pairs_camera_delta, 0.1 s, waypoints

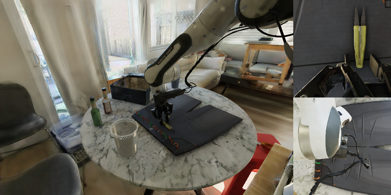R 100 136 795, 19 96 19, -87 25 -43, 39. Camera 515, -3 -89 -45

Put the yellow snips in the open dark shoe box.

position x=+3 y=+0 z=-3 rotation rx=+1.1 ry=-0.2 rz=+0.1 grip=-39
